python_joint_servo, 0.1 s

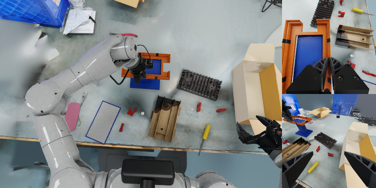R joints 11 57 -6 -128 55 31 47, 256 -423 242, 77 28 -58, 35 -94 2, 89. L joints -3 -59 3 -81 -33 45 -66, 470 19 177, 0 -35 -94, -100 2 0, 10. Camera 99 18 1038, 31 2 -95, 5 -100 0
right.servo_j([0.188, 0.998, -0.108, -2.241, 0.961, 0.543, 0.826])
right.gripper.move(0.089)
left.servo_j([-0.053, -1.035, 0.052, -1.418, -0.576, 0.779, -1.152])
left.gripper.move(0.010)

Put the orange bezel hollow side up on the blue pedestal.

left.servo_j([-0.044, -1.032, 0.054, -1.421, -0.575, 0.773, -1.145])
left.gripper.move(0.000)
